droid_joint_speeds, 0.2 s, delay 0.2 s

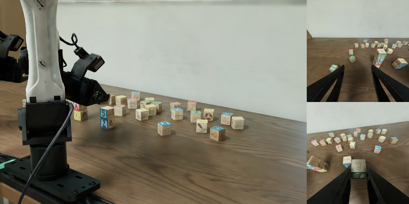R joints 53 82 24 15 52 41, 285 -93 111, 89 -11 -43, -15 -99 -5, 30. L joints -45 38 3 15 -43 -14, 248 169 153, 97 1 -25, 1 -100 0, 60. Camera -368 -766 341, 77 59 -25, 61 -79 1

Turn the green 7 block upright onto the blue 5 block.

[-0.01, 0.40, -0.09, 0.86, -0.06, -0.15, 0.81, 0.00, 0.00, 0.00, 0.00, 0.00, 0.00, 0.41]
